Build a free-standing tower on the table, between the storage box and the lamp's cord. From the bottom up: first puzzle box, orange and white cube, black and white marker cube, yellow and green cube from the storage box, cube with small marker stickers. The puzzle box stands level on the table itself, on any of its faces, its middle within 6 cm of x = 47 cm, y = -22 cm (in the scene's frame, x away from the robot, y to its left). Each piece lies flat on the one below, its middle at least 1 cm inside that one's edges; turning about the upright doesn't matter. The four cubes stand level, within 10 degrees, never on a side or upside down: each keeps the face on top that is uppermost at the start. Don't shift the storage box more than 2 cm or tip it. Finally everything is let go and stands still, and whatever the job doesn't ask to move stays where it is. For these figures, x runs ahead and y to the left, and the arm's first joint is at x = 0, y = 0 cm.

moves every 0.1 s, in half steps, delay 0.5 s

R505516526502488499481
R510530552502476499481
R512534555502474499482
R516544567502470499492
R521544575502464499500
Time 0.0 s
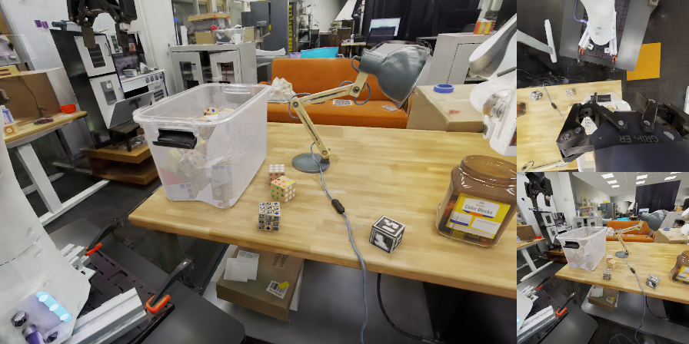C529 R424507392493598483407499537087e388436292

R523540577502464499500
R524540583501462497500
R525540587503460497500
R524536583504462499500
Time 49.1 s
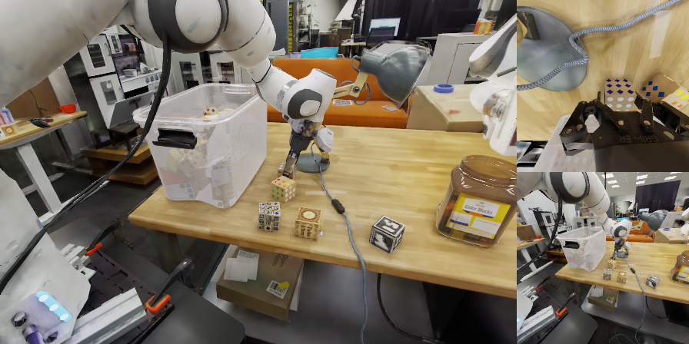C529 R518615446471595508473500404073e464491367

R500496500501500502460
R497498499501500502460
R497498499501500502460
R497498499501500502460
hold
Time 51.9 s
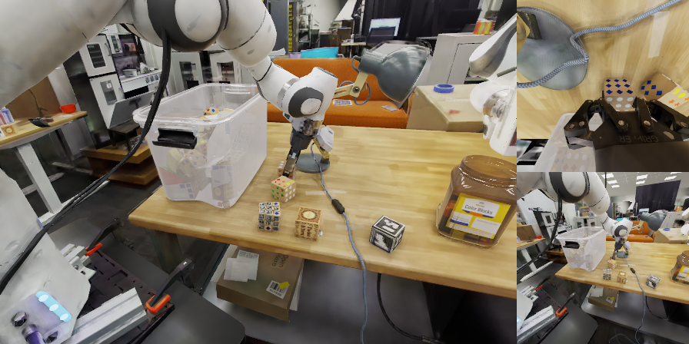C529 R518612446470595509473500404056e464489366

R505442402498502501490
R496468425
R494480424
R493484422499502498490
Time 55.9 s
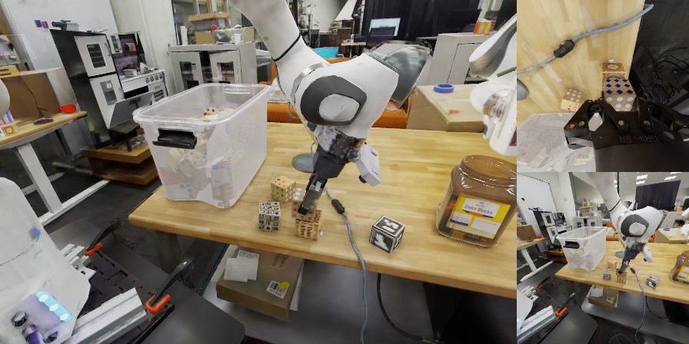C529 R523598379468594511468500405056e462458334

R505502502
hold
hold
hold
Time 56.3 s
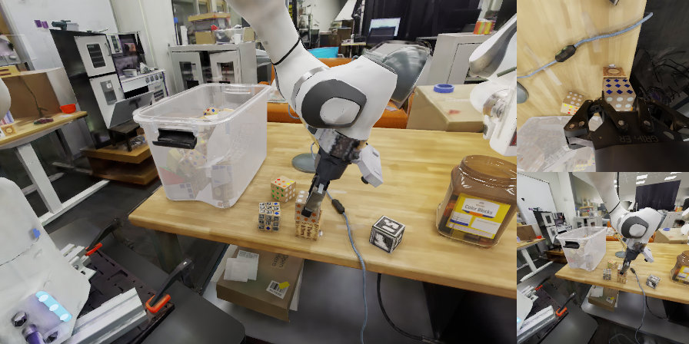C529 R525600379471595510468500405056e462459334

R496502501
hold
hold
hold
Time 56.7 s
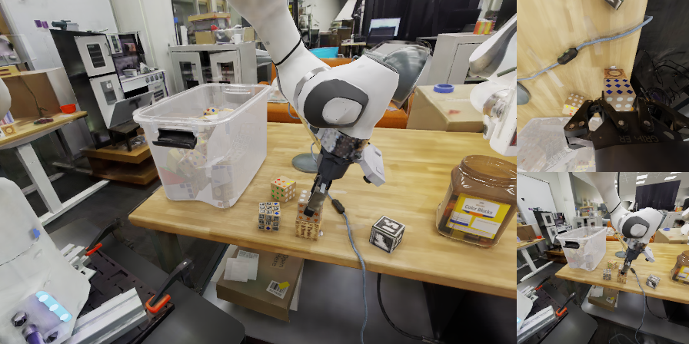C529 R526600380471595510467500405056e463459334

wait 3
R496502501499500503527
R496502501499500503527
R498502501498500501527
R499500498500500500521
R509462495499500498512
R516426492
R544408482497512492500
R568400471493524486500
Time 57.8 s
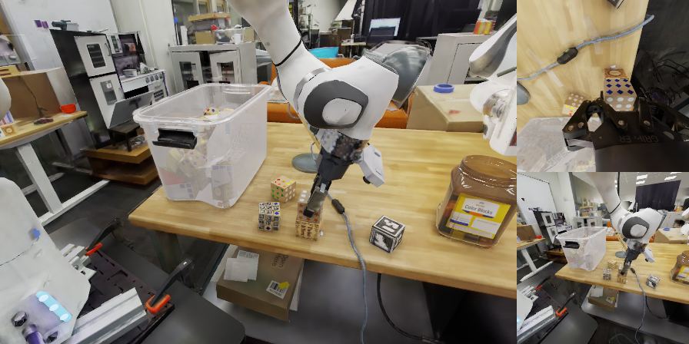C529 R525601380470595510468500405070e463460334

R584424461490530484500
R586452456490532484500
R579476461491528486500
R581496464488528485500
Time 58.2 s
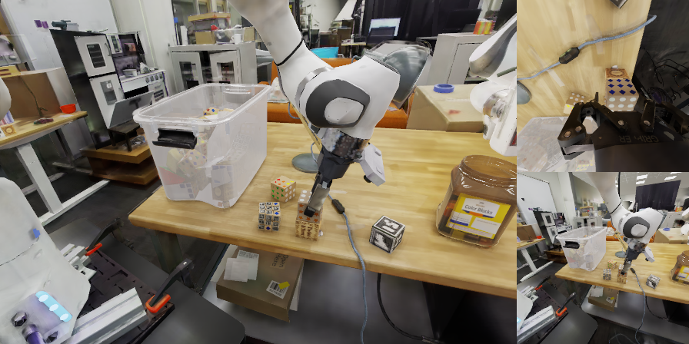C529 R530596381472595511465500406082e463459334

R589508470488528485500
R591516476488526483500
R596524478488526483500
R596528478488526483500
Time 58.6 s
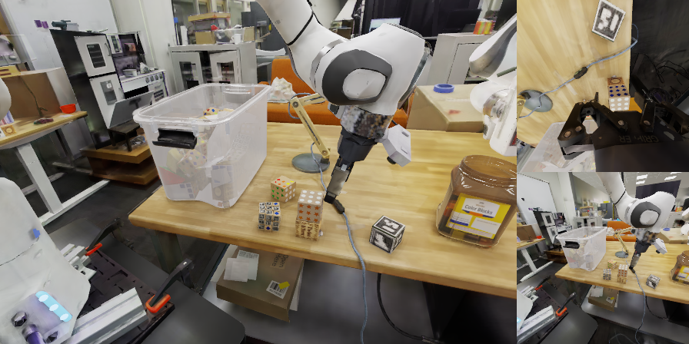C529 R542588376481598511451500413082e462458333

R591526480488524485500
R573520484491518486500
R560522489491516488500
R550522491491514488500
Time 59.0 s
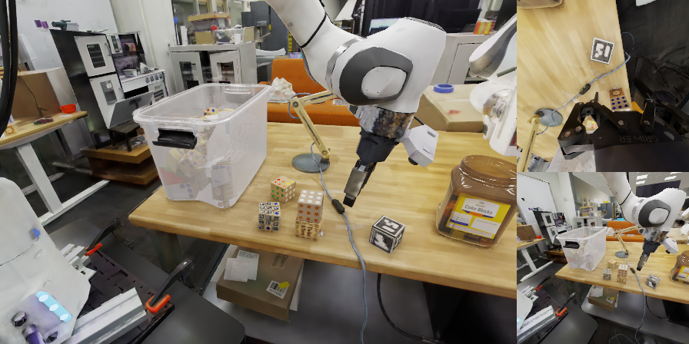C529 R552590372487599508441499419082e464461334

R543522491491514488500
R540522492492512490500
R535518492492510490500
R533512492495508491500
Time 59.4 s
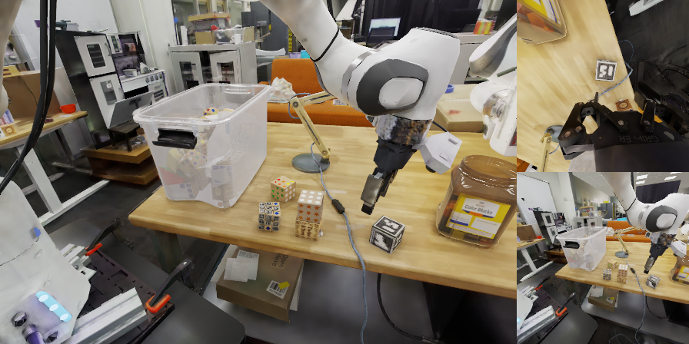C529 R563594369492600505432499426082e469468336

R531510491495506491500
R529508492495506491500
R529508492495506491500
R525506493495506491500
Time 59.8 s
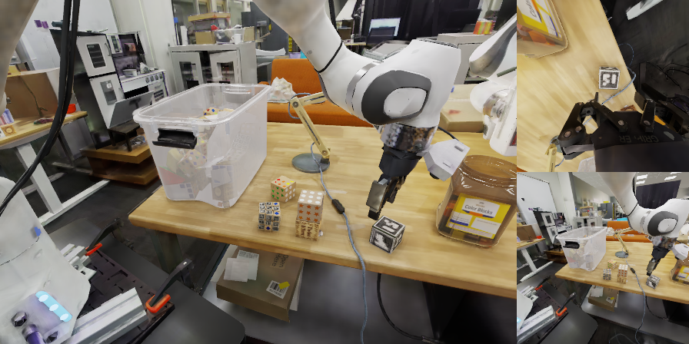C529 R566598369495600503428498430082e471471337

R521502494495504491500
R517498494495502493500
R515494495495502493500
R513492495498500494500
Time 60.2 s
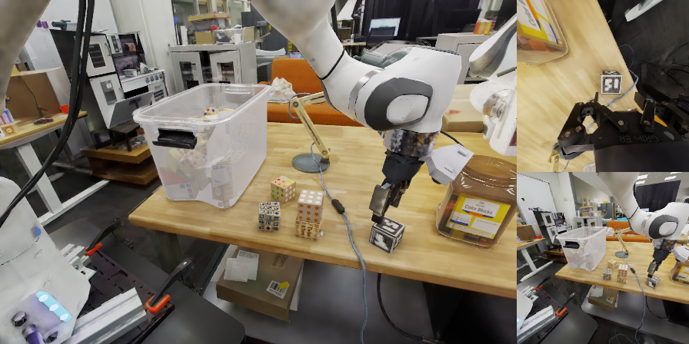C529 R568600368496600502426498432082e472474338

R512492493498500494500
R509494495
R505496496
R501496497
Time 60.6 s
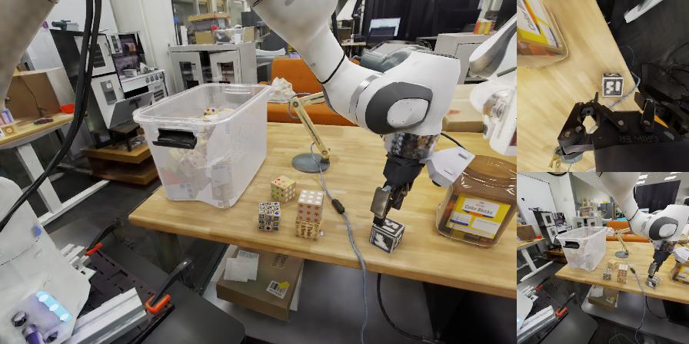C529 R569601368497600501425498433082e472475339

hold
hold
R496498499
R496498499
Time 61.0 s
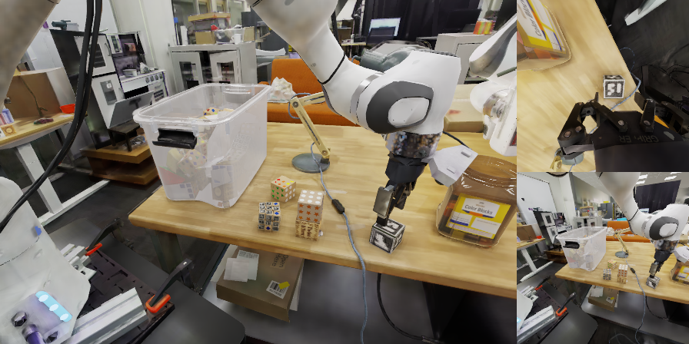C529 R571601367499600500425499433082e472475339

R496498499
R496498499
R496498499
R496498499
R496498499
R497518499
R499536498
R502548499
R504550501
R506550500
R509544501
R510536503
R512532504
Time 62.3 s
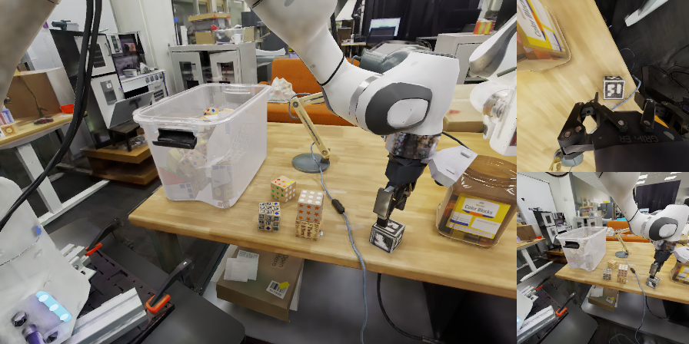C529 R570603367499600500425499433082e473476340

R513530506
R515532505
R515532507
R515528507
